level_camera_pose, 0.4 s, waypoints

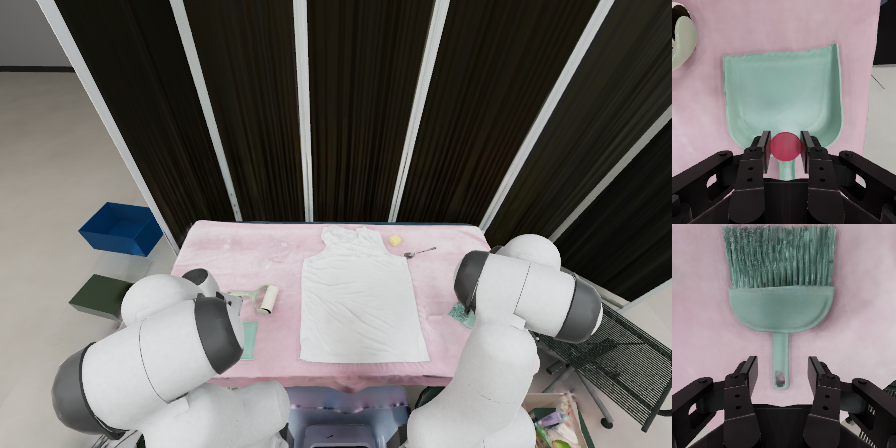R 587 1011 504, -1 100 0, 70 1 72, 45. L -359 996 436, -1 100 0, 1 0 -100, 26. Camera 1085, 1 73 69, 100 -1 0
R647753376499600500570501572045 L410749359499600500501500400026

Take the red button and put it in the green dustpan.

R646760376500600500569500572045 L412753359500600500501500400000
